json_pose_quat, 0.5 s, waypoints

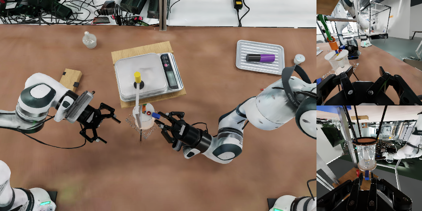R 319 11 224, 31 83 46, -94 34 0, 31. L 260 184 203, -45 -83 -34, -88 48 0, 88. Camera 3 0 1023, 42 2 -91, 3 -100 -1
{"right": {"position": [0.319, 0.011, 0.224], "rotation": [0.701, -0.296, 0.426, 0.490], "gripper": 0.031}, "left": {"position": [0.260, 0.184, 0.203], "rotation": [0.492, 0.419, -0.704, 0.294], "gripper": 0.088}}

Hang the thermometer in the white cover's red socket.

{"right": {"position": [0.301, -0.033, 0.235], "rotation": [0.692, -0.304, 0.418, 0.504]}, "left": {"rotation": [0.492, 0.419, -0.705, 0.293]}}
